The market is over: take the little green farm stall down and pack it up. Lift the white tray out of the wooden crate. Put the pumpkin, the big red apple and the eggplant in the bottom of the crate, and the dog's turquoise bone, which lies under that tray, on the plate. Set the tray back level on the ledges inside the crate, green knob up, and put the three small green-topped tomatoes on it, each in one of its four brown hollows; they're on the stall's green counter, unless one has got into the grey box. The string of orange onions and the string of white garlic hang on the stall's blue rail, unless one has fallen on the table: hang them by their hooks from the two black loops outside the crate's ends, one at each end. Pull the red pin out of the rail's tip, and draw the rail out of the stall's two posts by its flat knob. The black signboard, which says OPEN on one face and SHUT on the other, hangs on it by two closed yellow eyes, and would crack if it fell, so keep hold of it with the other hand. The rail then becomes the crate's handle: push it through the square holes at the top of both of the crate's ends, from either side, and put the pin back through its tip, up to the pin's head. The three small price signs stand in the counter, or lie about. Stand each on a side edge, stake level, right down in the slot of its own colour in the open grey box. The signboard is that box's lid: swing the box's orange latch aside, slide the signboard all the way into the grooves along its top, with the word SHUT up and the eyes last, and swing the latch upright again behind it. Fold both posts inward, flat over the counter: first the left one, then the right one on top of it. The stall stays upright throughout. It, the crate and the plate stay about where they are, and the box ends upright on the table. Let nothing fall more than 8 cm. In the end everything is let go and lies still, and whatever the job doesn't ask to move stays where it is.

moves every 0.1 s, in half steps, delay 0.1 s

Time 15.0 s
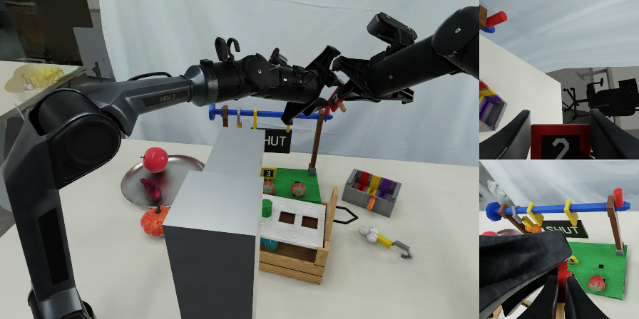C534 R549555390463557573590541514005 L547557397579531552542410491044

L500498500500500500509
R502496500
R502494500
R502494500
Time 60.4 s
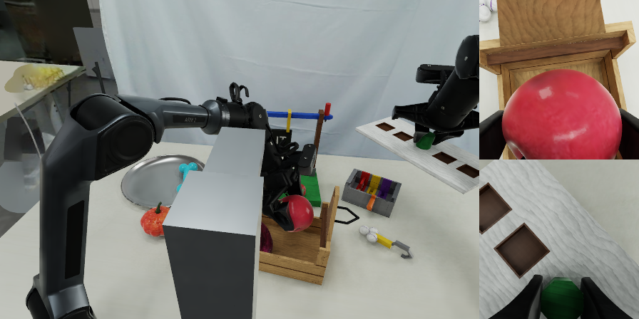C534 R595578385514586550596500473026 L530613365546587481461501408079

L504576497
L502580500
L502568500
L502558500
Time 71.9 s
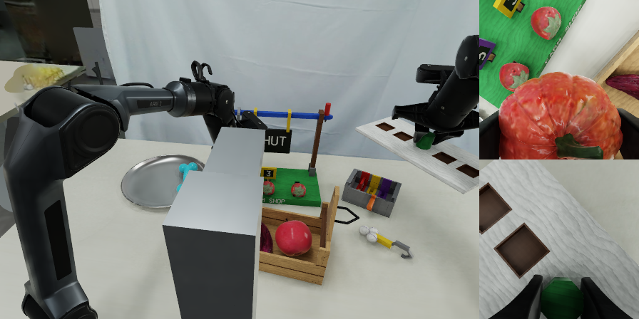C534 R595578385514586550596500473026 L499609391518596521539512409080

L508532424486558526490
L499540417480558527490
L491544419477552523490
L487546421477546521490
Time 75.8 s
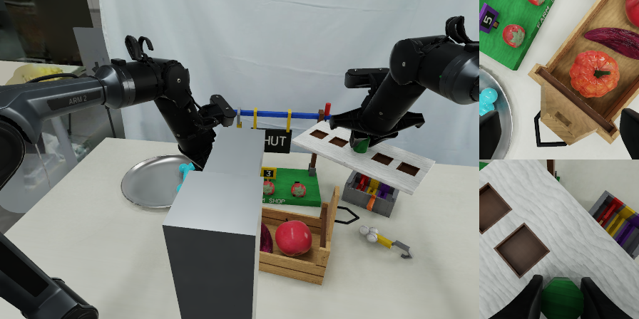C534 R554579381494586550599500512026 L478589378524592531553514416091

R344510467502454500490 L379448515525410460500
R350510465502454500490 L383456516529414462500
R358512463500456500490 L385460518531418463500
R378516469500464500490 L399466516530430470500
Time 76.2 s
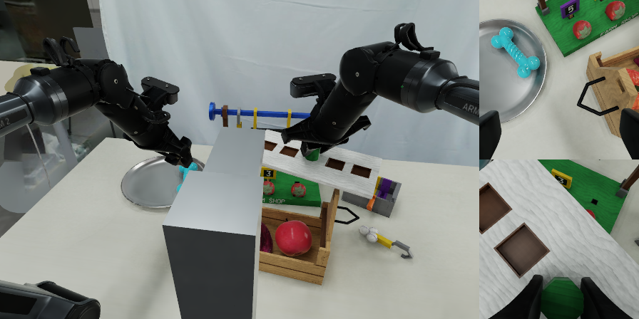C534 R528580375481586548593499538026 L459581380522581555589507454091

R397514474500470500490 L411470516529440474500
R425510484502478500490 L433478511524456481500
R444506490502484500490 L449484509520468487500
R469502498502492500490 L468490504513482494500
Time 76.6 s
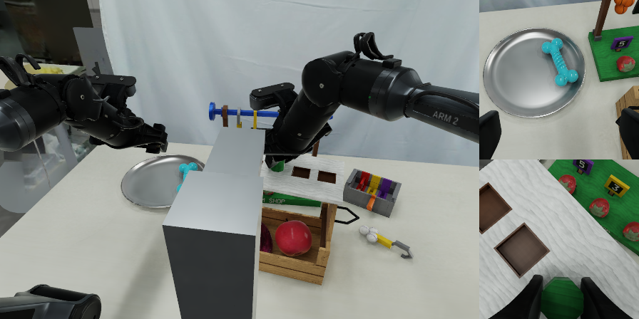C534 R515582371475586544587499550026 L449578381515571569598500479091

R484502502 L482494503508490497500
R493500507 L490496501506496499500
R495500507 L492498501
R497500506 L494498501
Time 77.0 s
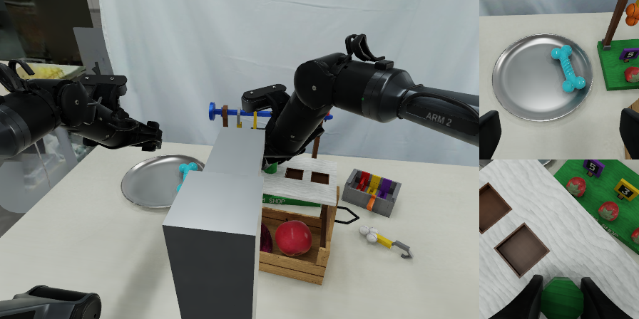C534 R513583370474586544585499552026 L446577382512568572599499484091

R497500506 L496498501
R497500505 L496498501
R499500504
hold
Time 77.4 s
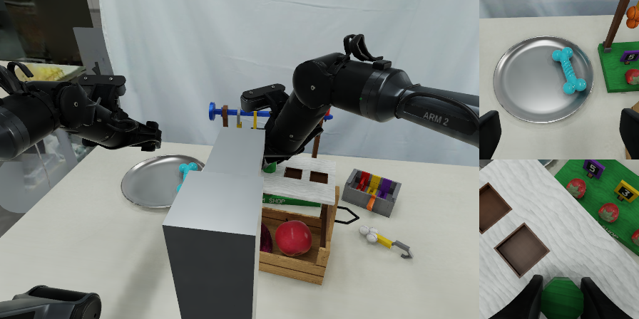C534 R512583370474586544585499552026 L446577382512567573599499484091

hold
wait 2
R502514502498500500490
R506528503496502499490
R504546501
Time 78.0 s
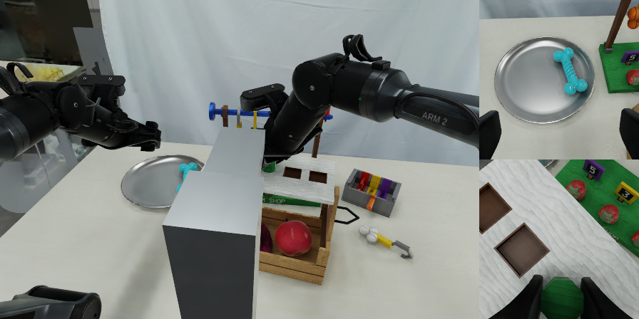C534 R512583371474586544585499552026 L446577382512567573599499485091

R504560497
R504578497
R502590498
R502590500
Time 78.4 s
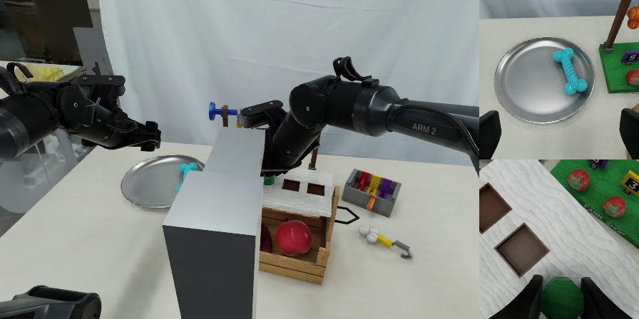C534 R512592371474587543585500552026 L446577382512567573599499485091

R502584500
R504566499
R504552499
R504532497
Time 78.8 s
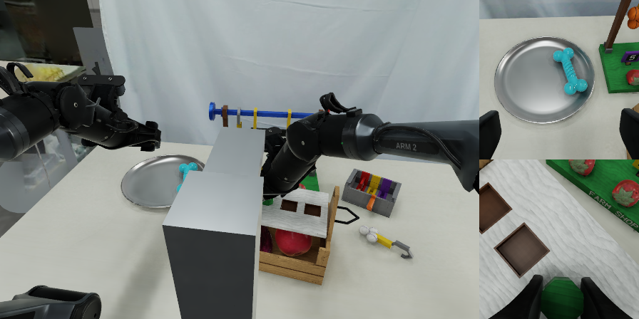C534 R513605371474587543586500551026 L446577382512567573599499485091

R504516497
R503508495
R503506495
R503506495
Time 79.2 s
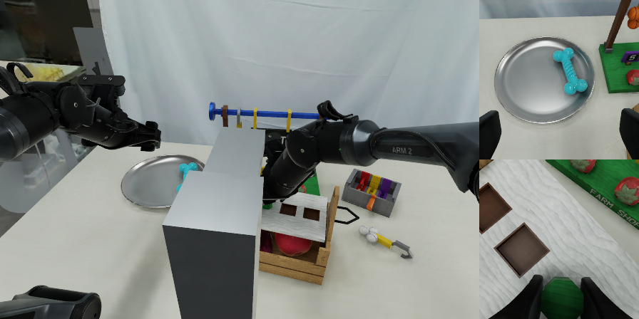C534 R513607371474586543586500551026 L446577382512567573599499485091

R503506495
R503506495
R504504497
hold
hold
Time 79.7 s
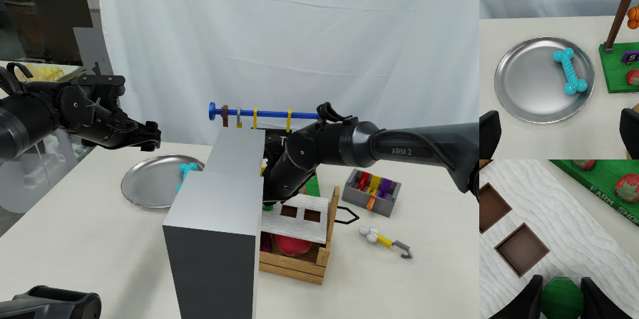C534 R513608371475587543586500551026 L446577382512567573599499485091

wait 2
R500510500
R498520500
R498528500
R500532502
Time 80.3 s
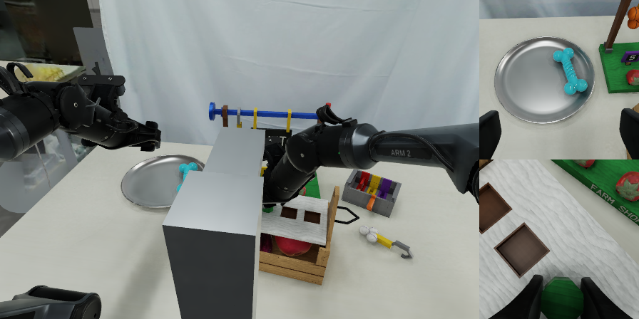C534 R513610371475587543586499551026 L446577382512567573599499485091

R500522502
R498510500
R498502500
hold
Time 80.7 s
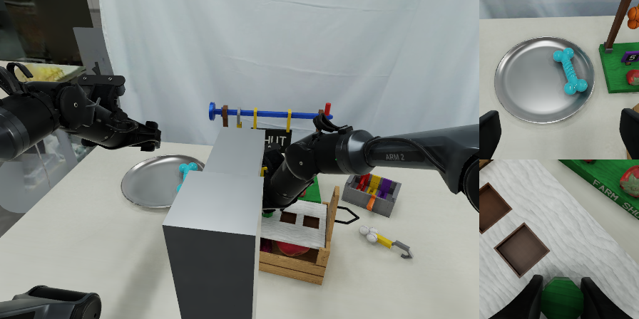C534 R513613371475587543586499552026 L446577382512567573599499485091

R500502500502500502517
R500504500502500502517
R500502500500500500511
R504504497
